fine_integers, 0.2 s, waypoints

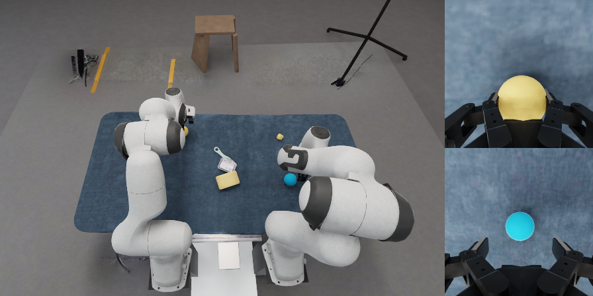R 322 -348 136, 1 0 -100, -100 -1 -1, 85. L 650 225 33, 0 0 -100, -100 0 0, 51. Camera -166 30 1181, 52 -2 -86, -4 -100 0
32189,-34758,13577,-22239,22125,-83,8492,65017,22501,3270,-22230,22126,-9,5119

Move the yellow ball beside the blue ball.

32186,-34770,13579,-22240,22127,-74,8455,64591,21237,6161,-22228,22146,10,1130
